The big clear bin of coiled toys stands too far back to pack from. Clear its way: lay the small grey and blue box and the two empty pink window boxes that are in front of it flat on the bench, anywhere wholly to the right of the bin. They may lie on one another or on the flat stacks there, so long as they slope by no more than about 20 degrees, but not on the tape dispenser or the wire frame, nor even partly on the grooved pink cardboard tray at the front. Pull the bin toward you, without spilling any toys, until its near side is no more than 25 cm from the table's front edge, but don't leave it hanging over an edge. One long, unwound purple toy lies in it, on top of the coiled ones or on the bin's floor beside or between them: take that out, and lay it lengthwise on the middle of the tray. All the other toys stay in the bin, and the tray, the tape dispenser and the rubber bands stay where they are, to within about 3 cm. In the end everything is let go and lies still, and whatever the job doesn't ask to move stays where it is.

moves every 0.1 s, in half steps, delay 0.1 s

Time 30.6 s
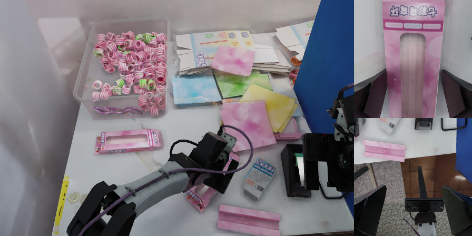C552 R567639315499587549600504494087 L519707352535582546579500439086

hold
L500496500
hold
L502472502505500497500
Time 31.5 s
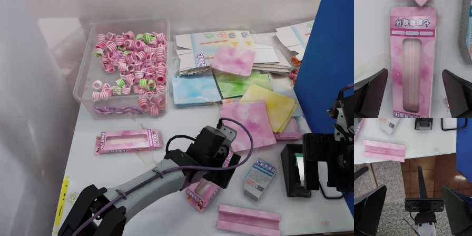C552 R567639315499587549600504494087 L520696353539577550579499439086

L457450548510478497500
L443460561510474497500
L431470573510472497500
L430470579512474498500
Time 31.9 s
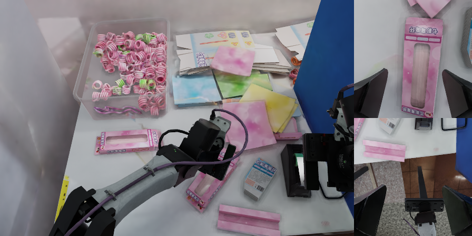C552 R567639315499587549600504494087 L514691359536574557584501446086

L436470578515476496500
L444470579517478494500
L448470583519478493500
L447472587519478493500
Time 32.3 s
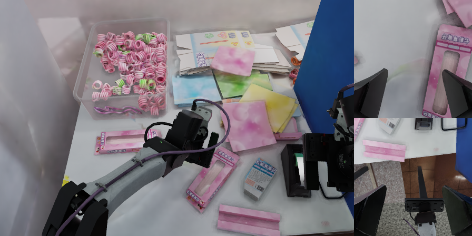C552 R567639315499587549600504494087 L504690369529572563590502456086

L445476589519476493500
L445480591519476493500
L447488591519476495500
L447498591517476494500
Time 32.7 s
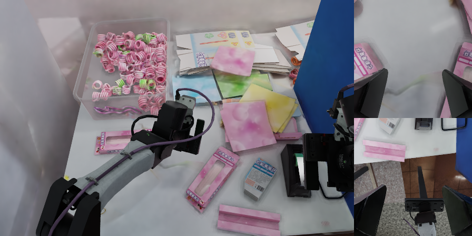C552 R567639315499587549600504494087 L495685379524567571594503466086

L447508591517476496500
L443518589515476496500
L441522587512476498500
L445522585513478496500
